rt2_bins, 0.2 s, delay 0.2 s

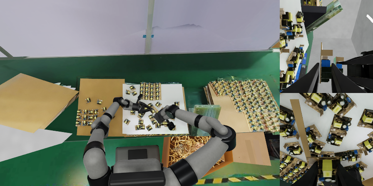R 336 -164 124, 21 12 -97, -60 80 -3, 23. L 402 -110 90, -20 -98 2, 2 2 100, 16. Camera 63 -5 1163, 40 -3 -91, -4 -100 1

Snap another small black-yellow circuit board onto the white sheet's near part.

0 135 114 127 129 129 117 255 128 128 128 128 128 128 255
